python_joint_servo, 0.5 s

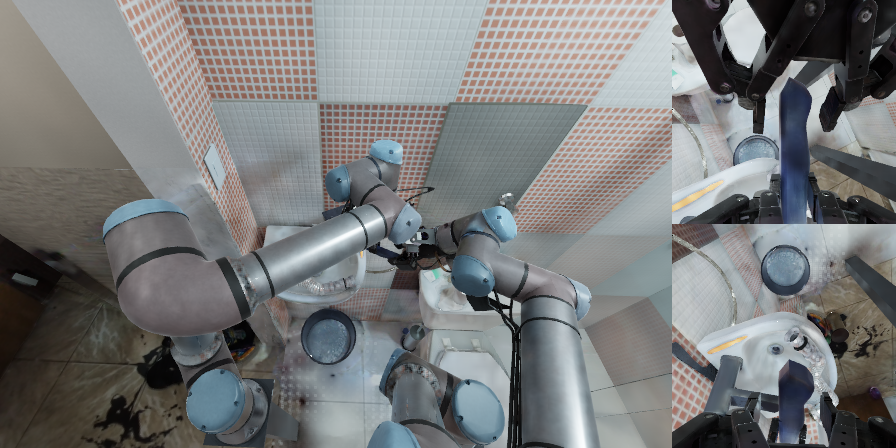R joints 64 -119 130 -100 -52 -91, 375 -140 252, 26 56 -78, -91 41 0, 56. L joints 38 -79 88 -92 -99 -117, 401 -81 249, -19 0 -98, -89 42 17, 26. Camera -78 17 940, 63 2 -78, 3 -100 0
right.servo_j([1.121, -2.084, 2.270, -1.742, -0.912, -1.588])
right.gripper.move(0.056)
left.servo_j([0.656, -1.376, 1.530, -1.610, -1.733, -2.034])
left.gripper.move(0.026)

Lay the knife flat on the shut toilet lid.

right.servo_j([1.129, -2.081, 2.278, -1.760, -0.911, -1.580])
right.gripper.move(0.000)
left.servo_j([0.657, -1.376, 1.530, -1.612, -1.730, -2.036])
left.gripper.move(0.000)
